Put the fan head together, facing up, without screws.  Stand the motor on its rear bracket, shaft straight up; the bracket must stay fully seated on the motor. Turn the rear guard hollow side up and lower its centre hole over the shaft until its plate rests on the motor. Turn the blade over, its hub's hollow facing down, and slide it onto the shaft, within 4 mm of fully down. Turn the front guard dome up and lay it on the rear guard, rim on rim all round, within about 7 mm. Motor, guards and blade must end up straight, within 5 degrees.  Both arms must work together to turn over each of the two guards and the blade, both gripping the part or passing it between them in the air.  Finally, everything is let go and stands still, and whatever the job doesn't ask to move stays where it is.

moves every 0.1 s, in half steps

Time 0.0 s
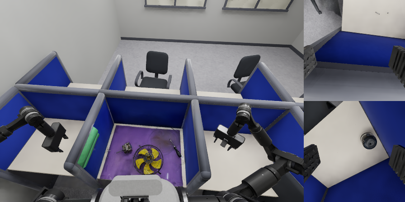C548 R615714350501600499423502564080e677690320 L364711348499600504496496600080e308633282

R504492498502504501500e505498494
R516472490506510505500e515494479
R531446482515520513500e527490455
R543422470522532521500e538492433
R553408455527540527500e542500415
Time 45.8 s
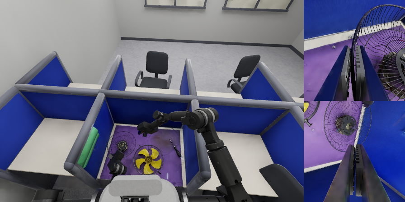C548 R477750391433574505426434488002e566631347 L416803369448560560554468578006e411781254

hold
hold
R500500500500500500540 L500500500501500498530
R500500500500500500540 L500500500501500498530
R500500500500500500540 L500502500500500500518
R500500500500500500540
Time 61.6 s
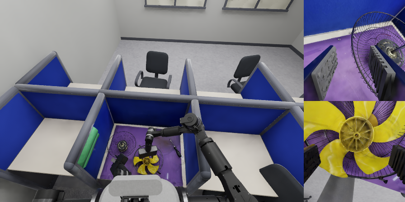C548 R493801358491599489596511525079e569678362 L427790357448560561554468578035e420779247

R501598480475504518500e533600507
R506548489489506507500e517546501
R505512497
hold
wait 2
R496510499e496510499
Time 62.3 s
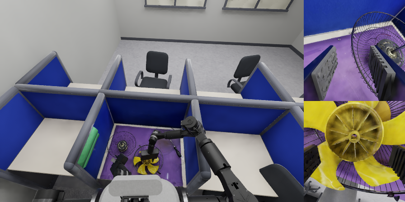C548 R495811356486597482596518522079e573689362 L427790357448560561554468578035e420779247

R493528499e490528497
R493532496e491530495
R495518496e494516498
R498504496
hold
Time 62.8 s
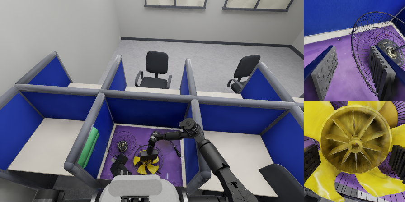C548 R493815356486597482596518521079e572693362 L427790357448560561554468578035e420779247

hold
hold
R500502500e500504500
R500504497e500502500
Re500500500
Re500500500
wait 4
R500500500500500500460
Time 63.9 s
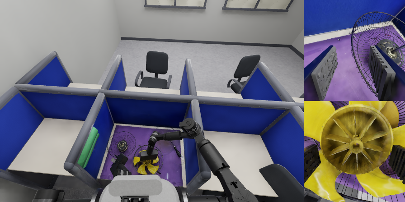C548 R493815356486597482596518521073e572693362 L427790357448560561554468578035e420779247

R500500500500500500460
R500500500500500500460
R500500500500500500460
R500500500500500500460
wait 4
R500496500
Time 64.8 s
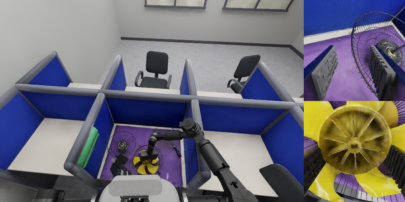C548 R493815356486597482596518521067e572693362 L427790357448560561554468578035e420779247

R500490500
R500482500
R500476503
R500468503e517490504
R500460503e520490504
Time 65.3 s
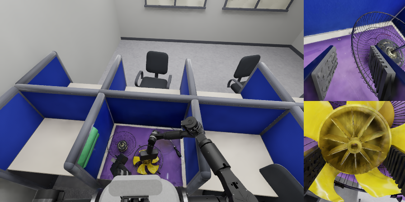C548 R493810355486597482596518522067e573690362 L427790357448560561554468578035e420779247

R497456500
R500454503
R500452503
R499452504
R499456504e516480503
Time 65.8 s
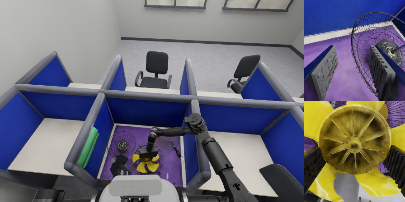C548 R493798355486597482596518522067e576683363 L427790357448560561554468578035e420779247

R502460504e517486501
R499468502
R500476503
R500482503
R499488502
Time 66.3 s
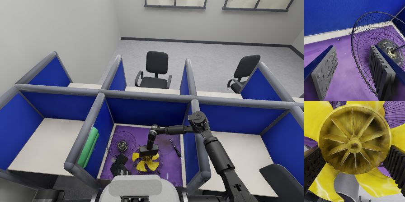C548 R493791356486597482596518522067e578680363 L427790357448560561554468578035e420779247

R500494500
Re507508501
Re506508499
hold
hold
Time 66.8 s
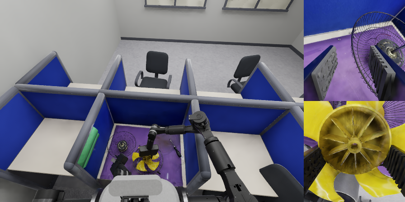C548 R493790356486597482596518521067e579679363 L427790357448560561554468578035e420779247

hold
R496498507503500503490e500496500
R487496528511500506490e500490500
R477488553517502511490e500480500
R464476574524502518490e501468498
R456464596533500522490e503458497
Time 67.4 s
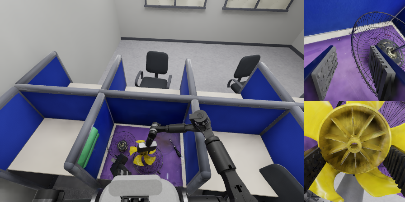C548 R485786368474596497593526524067e579674363 L427790357448560561554468578035e420779247

R449446608538498526490e504450495
R444426615543496530490e504444493
R440408614544492534490e505440491
R440390604544488534490e505436488
R440374591544484534490e504434485
